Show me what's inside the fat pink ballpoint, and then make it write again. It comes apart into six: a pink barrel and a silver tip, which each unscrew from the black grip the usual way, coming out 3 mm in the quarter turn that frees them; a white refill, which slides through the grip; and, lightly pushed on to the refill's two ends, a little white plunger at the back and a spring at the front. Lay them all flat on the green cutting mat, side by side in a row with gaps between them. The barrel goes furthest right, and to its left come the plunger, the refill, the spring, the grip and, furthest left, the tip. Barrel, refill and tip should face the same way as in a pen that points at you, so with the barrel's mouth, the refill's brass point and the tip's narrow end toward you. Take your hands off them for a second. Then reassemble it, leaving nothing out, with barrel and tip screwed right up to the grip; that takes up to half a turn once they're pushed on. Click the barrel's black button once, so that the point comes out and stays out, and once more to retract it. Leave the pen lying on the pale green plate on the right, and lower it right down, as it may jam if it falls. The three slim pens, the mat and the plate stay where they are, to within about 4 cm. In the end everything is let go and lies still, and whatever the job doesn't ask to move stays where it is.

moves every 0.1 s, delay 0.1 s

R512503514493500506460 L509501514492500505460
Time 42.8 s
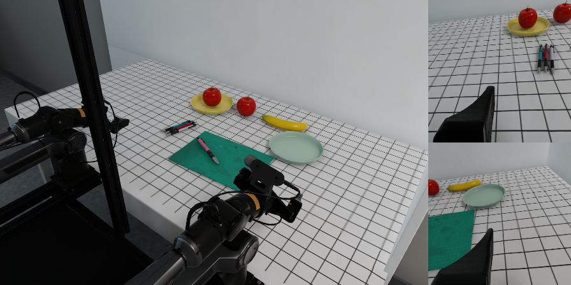C534 R534628390558528576576515437100 L416635486553537576579512439100

R524506528485501513460 L518503527484500510460
R534502539482501516460 L526497539482500512460
R539497544482501515461 L530492545482500512461
R531500546482498513474 L532493543482503513474
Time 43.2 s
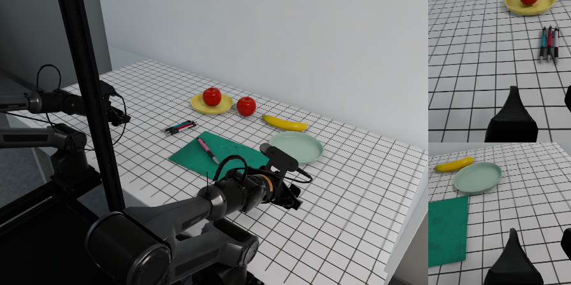C534 R540631398552551568573515433045 L421638493547559566577510437045

R521504547482494512491 L532495538481506514490
R502510547481489509500 L533497529480513515500
R486513548481484506500 L534497522479518515500
R469515550482478502500 L538495514480526515500
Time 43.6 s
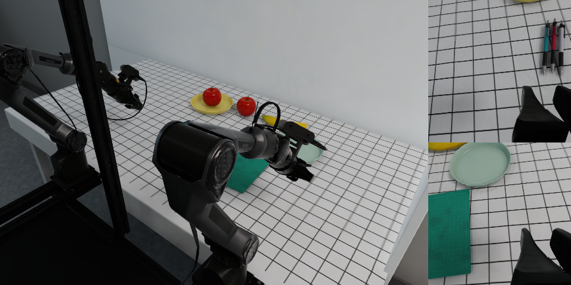C534 R547632412541569560574513434028 L430636504540576551571510430027

R458514552483474499500 L540491508480532514500
R451514553485472498500 L527494502486524509500
R449514553485471497500 L514497497492513504500
R448513554485470497500 L504500496496504501500
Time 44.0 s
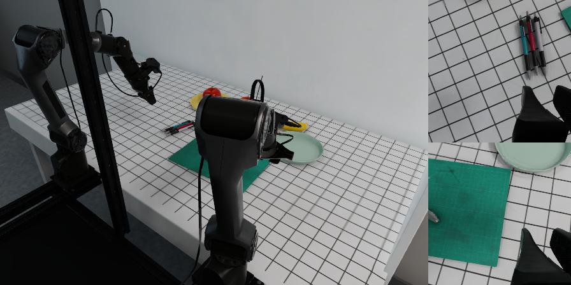C534 R532638431521582553591503460028 L443634509537591521544503410027

R448513554485469497500 L503500498
R447514554485468497500 L503499499
R446515553485469498500 L503499500
R445515552485469498500 L502499500
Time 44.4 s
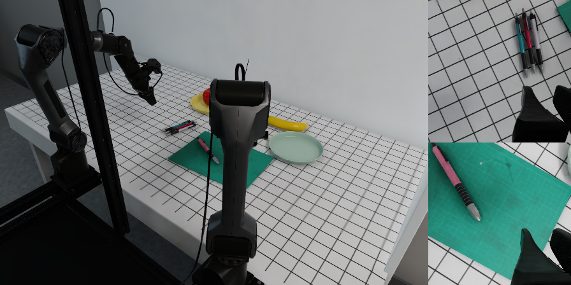C534 R516643450506590543600497494028 L443634508536591519543501410027

R445515551485468498500
R445514550485468498500
R446514550484468498500
R464510530489478499500
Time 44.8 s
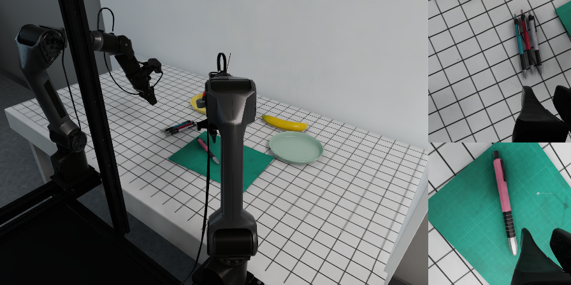C534 R500647467495595531597497525028 L443634508537591518543500410027

R482506510493489500500
R494502499497496500500
hold
hold
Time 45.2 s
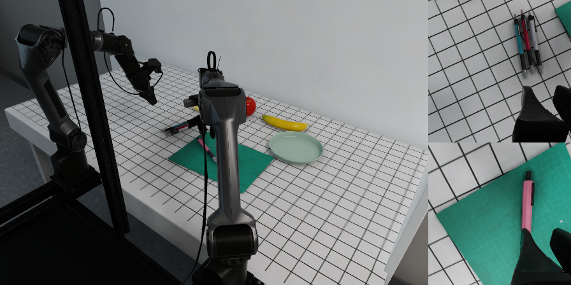C534 R491651475491598520591500542028 L443634508537591518543500410027

hold
hold
hold
hold
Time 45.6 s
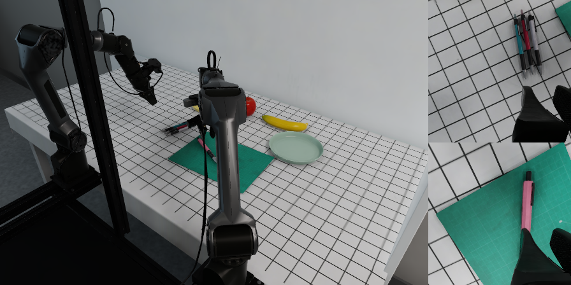C534 R491650475491598520590500543028 L443634508537591518543500410027

hold
R498512505
R497524510
R496530512
R495531514
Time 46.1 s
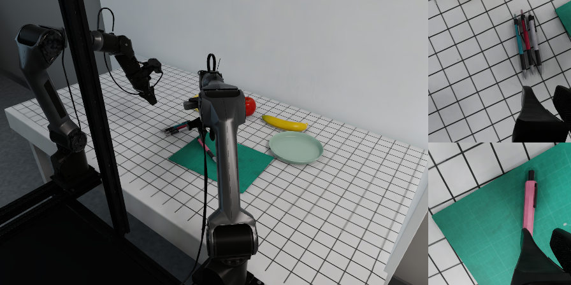C534 R491655476491598518590500543028 L443634508537591518543500410027

R495522512
R496514510
R497509508
R498507506
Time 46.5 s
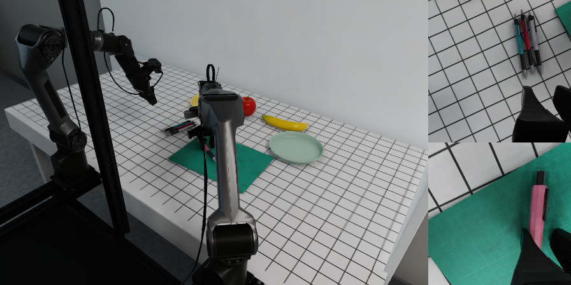C534 R490663478491598517590501543028 L443634508537591518543500410027

R498504505
R498502504
R498502502
R498502502
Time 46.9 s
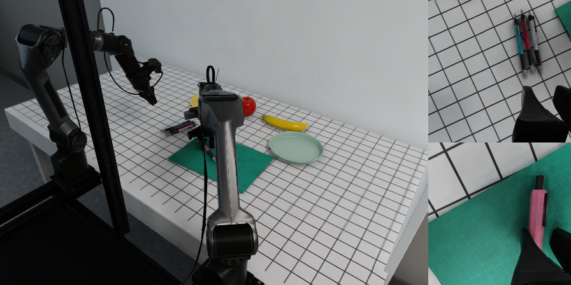C534 R490664479491598518590500543028 L443634508537591518543500410027

R498502502
R498502502
R498502501
R499502500
hold
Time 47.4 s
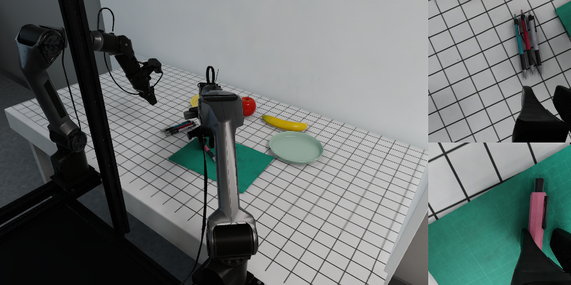C534 R490664480491598519590500543028 L443634508537591518543500410027

hold
R499501500500500500473
R499501500500500500472
R501501499499501500487
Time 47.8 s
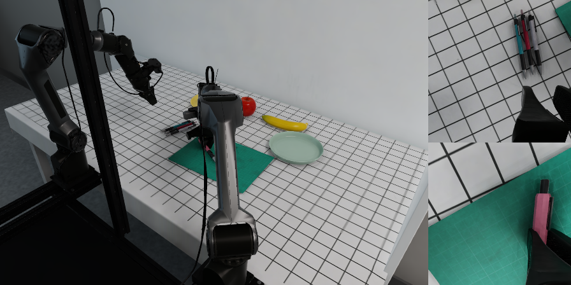C534 R489664480491598520590500543013 L443634508537591518543500410027

R502501499499501500488
R502501499499500500488
R501501499499500500488
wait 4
R500487499 L509500491504501500500
R500474499 L518500482507501500500
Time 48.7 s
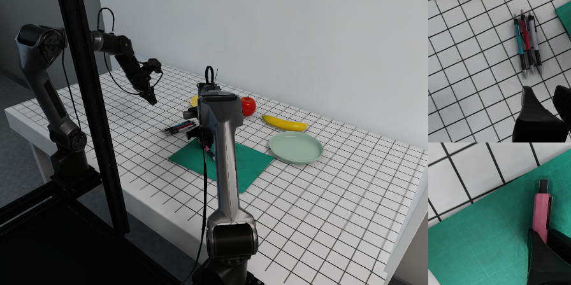C534 R489664480491598520590500543013 L444634508537591518543501410027

R502466499501506502490 L525500476510501499500
R503461501503512504490 L526500476512501499500
R506461502505521507490 L526499477512501498500
R509463504507528509490 L526499478513501498500
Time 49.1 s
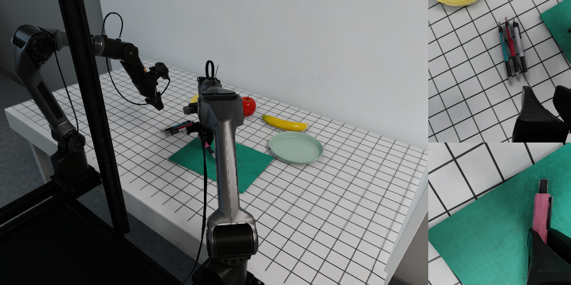C534 R489658478490598518593502537013 L451635500537590524540508409027

R512468503508536512490 L527498478513501497500
R514474504509542513490 L527498477513501497500
R514476505510545514490 L528497477512501497500
R514476506510546515490 L528497476512501497500
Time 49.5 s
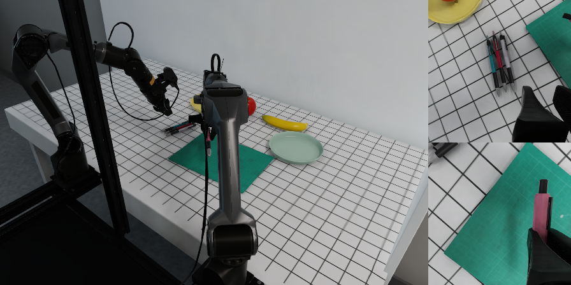C534 R493652478490596526599511498013 L460635492537586536539520410027

R515475506511546515490 L528500476511501497500
R515475506511546515490 L527501475511501498500
R516475506511546515490 L526501476511501499500
R516475506511546514490 L526500476512501499500
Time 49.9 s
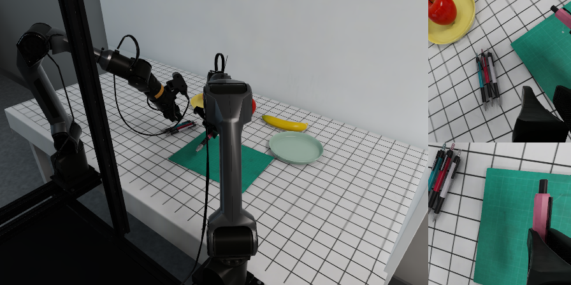C534 R495649478492593536586524456013 L468634484540580544538529412027

R518475505511546513490 L527498477512501499500
R518475505511546513490 L527497477512501498500
R512478505509531508490 L525499480510501498500
R507482505507516504490 L523500484509501498500
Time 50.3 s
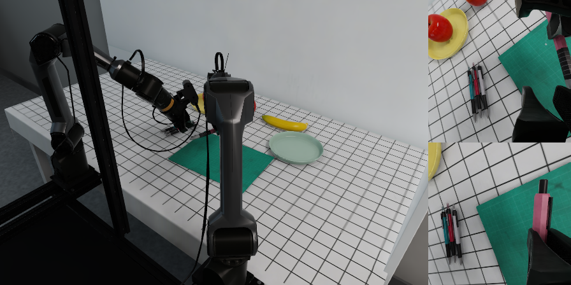C534 R501645478504589545543539418013 L478635475542574553535540416027

R503485504505504500490 L519504492507501498500
R501486504505500499490 L516506499506500498500
R501487503505499499490 L512509506504500499500
R501487503505499499490 L511510509503500499500
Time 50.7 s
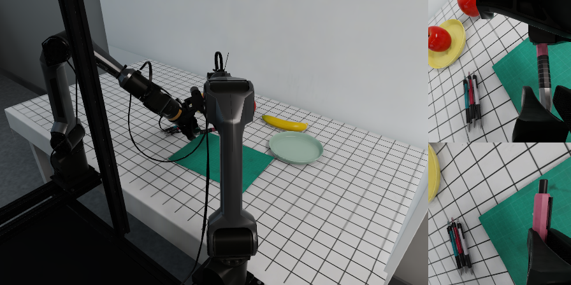C534 R502644478506589546534541415013 L484638472543570557535545418027

R501489503504499499490 L508506507
R500493502 L506502504
R500497501 L504498501
L504498501
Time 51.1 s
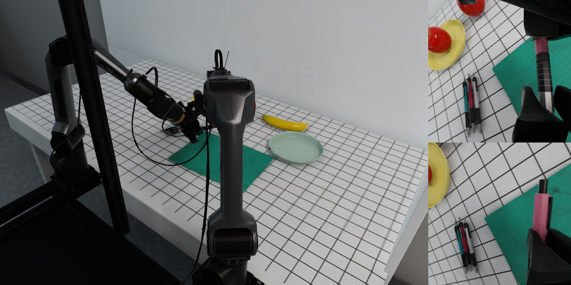C534 R502641479506587549535544417013 L485640473542569559535547419027

L504498500
L504498500
L503498500
hold
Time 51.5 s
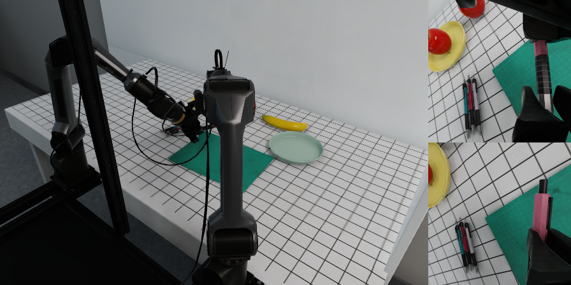C534 R502641479506587549535544417013 L486640473543569558535547419027

hold
L500500500500500500473
L500500500500500500473
L500500501500500500487
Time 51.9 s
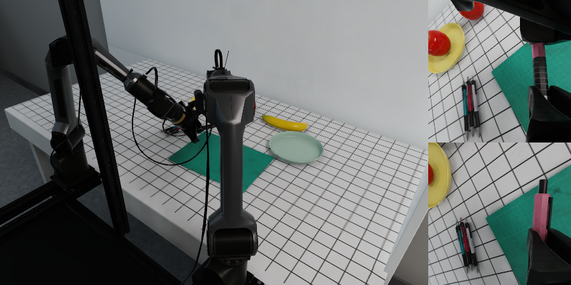C534 R502640479506587550535545418013 L486640473544569558535547419014

L499500501500500500488
L499500501500500500488
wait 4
R499501501501499501490 L499500500493500498490
R498502502504498503490 L500501499486499495490
R498502502505497504490 L500501498480499493490
R497503501506498506490 L500501497477499493490
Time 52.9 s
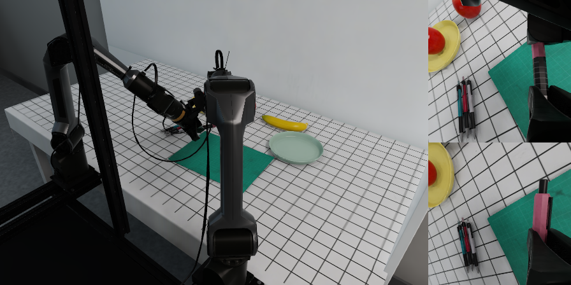C534 R503640480505585552537547420013 L487640474546572552537538415013

R497503500506498507490 L500500497477499493490
R497502500506498507490 L500500496477499492490
R497502500505498507490 L500499497477499492490
R497502500505498507490 L501499497477498491490
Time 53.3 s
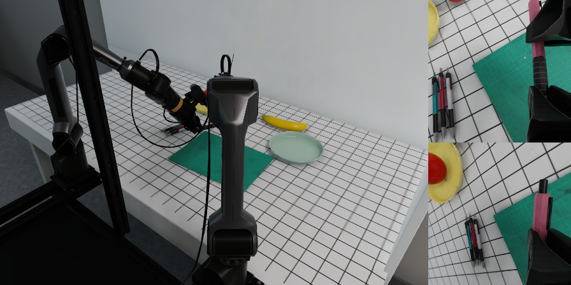C534 R502641480499581558536555424013 L486640474551579534541513410013

R497502500505499507490 L501499497477498491490
R498502500506499507490 L501499498477498491490
R498501500506499507490 L501498498477498490490
R499500500506499507490 L502498498477498490490
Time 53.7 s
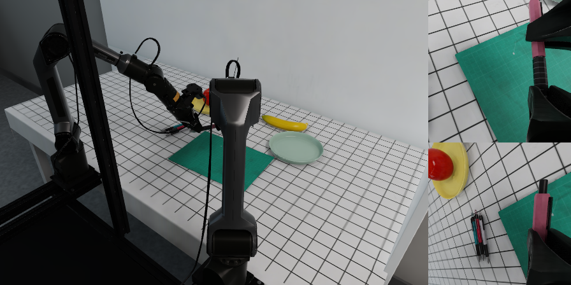C534 R501642480492577563534561429013 L486641473556581514543485411013

R499499501506499507490 L502497498477497489490
R499499501506499507490 L503497497478497490490
R499501501506499507490 L502498496478497490490
R499502500506499507490 L503499495477497490490
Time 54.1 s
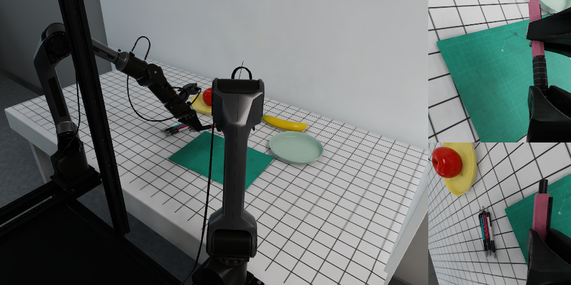C534 R501642481485572568530569434013 L486641473564576496544459420013

R499502500505499507490 L503499495478498490490
R499502500505499507490 L504498495477498489490
R498501501505499507490 L504497495477498489490
R497502501505498508490 L503498496477497489490
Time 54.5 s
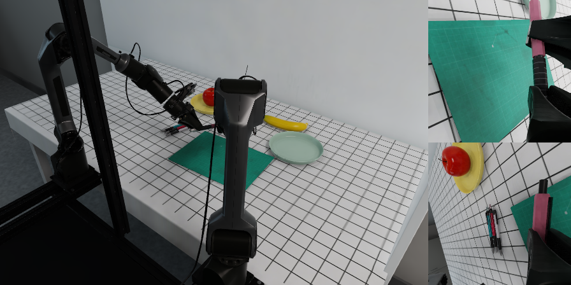C534 R501642481480567572527574439013 L486640472571568483542440432013

R498502501503499506490 L502498496484498492490
R498503500501499504490 L502499496491499496490
R498503500500500503490 L502500496496500498490
R498504499 L502500495
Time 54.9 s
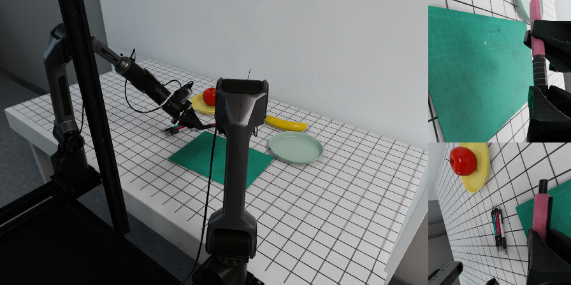C534 R501642482477562575525578443013 L486640472577558475539425446013

R498503499499500503490 L502500496
R498503499 L502500496
R498502499 L501500496
R498502500 L501499496
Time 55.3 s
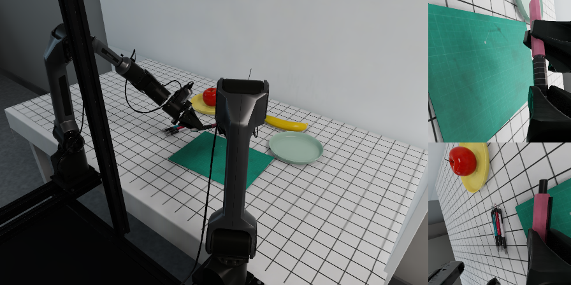C534 R501642481477562575524579443013 L486640472577558474539425447013

L501499497
L501499498
L501498499
L501498499
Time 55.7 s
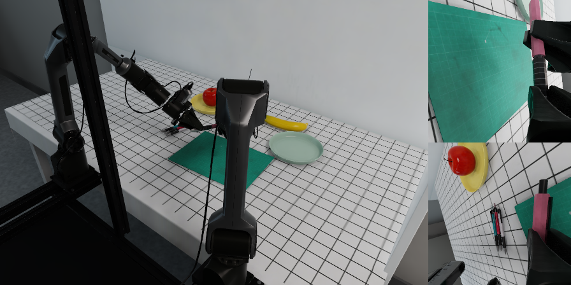C534 R501642481476562575523578442013 L486641472578557474539424448013

L501498499
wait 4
R502499500
R503499500
R505500501
R506500503
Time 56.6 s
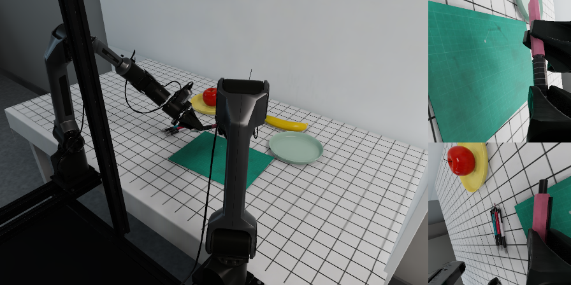C534 R501643481476562575522578442013 L486640472578557474539424448013

R506500503
R509500505
R512500506
R511501505
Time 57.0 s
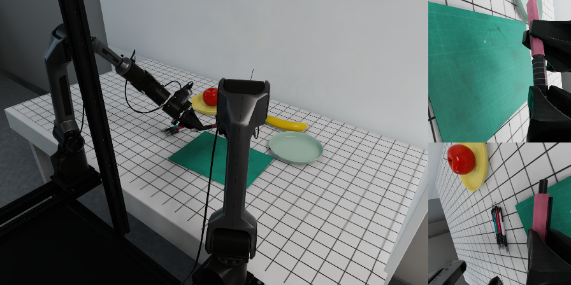C534 R501643482474561574521579442013 L486640472578557474538424448013

R510500504501502497490
R508500502
R507500502
R507500502
R507500502
R506500502
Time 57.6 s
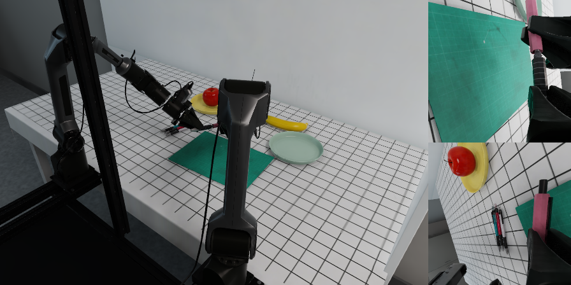C534 R502643482474561574521579442013 L486640472578557473538424448013

R505500501
R504500501
R503500501
hold
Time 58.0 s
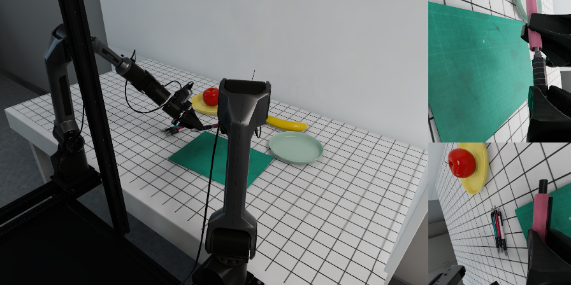C534 R503643483475562575522579443013 L487640472578557473538424448013

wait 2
R501499500
R502499500
R504499501
R505500502
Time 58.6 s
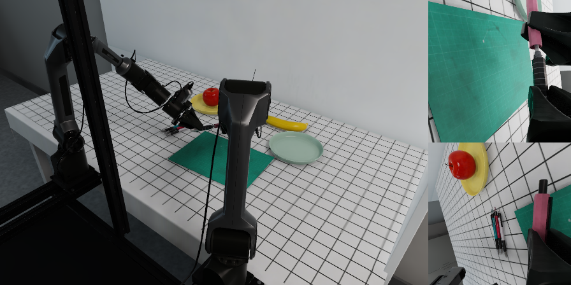C534 R504643483476562575522579443013 L487640472578557473538424448013

R503500502
R502500502
R500499501
R500498500
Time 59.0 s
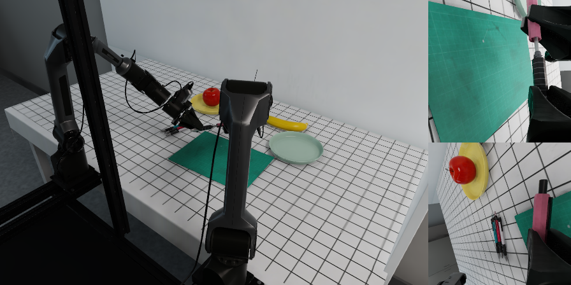C534 R506643484477561576522579442013 L487640472578557473538424448013

R500499499
R500499499
hold
R499500499
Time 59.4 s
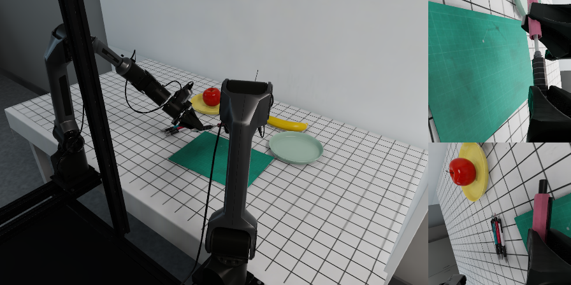C534 R507643484478561576522579442013 L487640472578557473538424448013

hold
R498500500
R498499501
R498499501
R499499500
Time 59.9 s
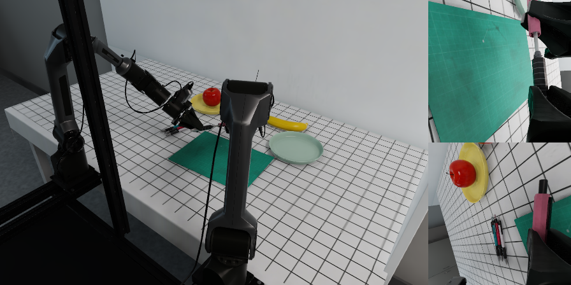C534 R508643485478561576522579442013 L487640472578557473538424448013

R500499500
hold
R497499499499498502490
R496500498499497502490
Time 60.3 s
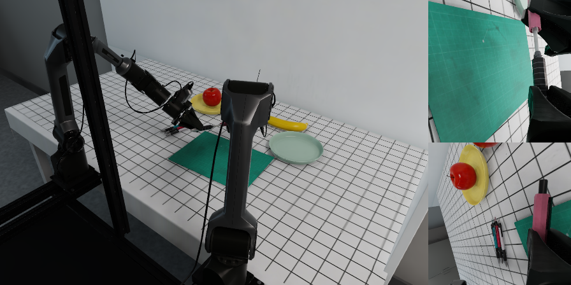C534 R509643485479561576522579442013 L487640472578557473538424448013

R495500498499497502490
R495500498
R495499498
R496499498
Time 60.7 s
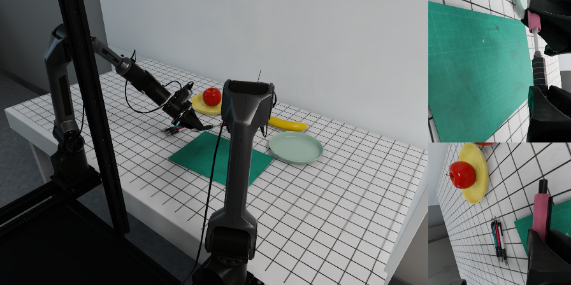C534 R509643485477562575522579442013 L487640472578557473538424448013

R497499499
hold
hold
hold
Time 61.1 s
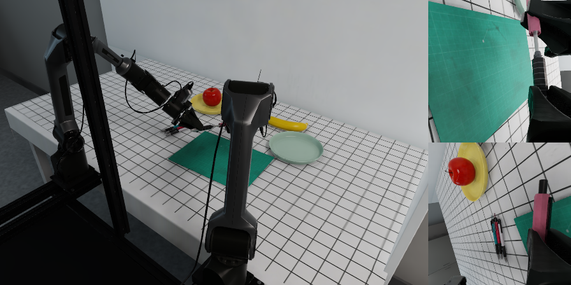C534 R508643485475562575522579442013 L487640472578557473538424448013

R498498498
R495497497
R494497496
R492497495
R492498494
R492499494
R495499496
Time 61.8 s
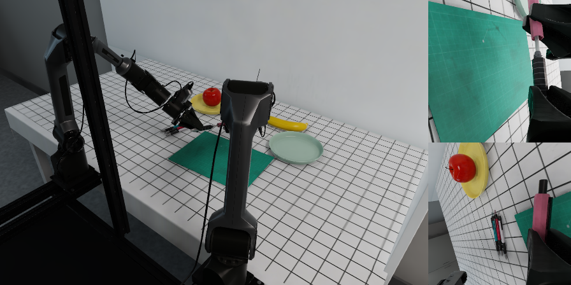C534 R506643484474562574522579442013 L487640472578557473538424448013

R498499498
hold
hold
hold
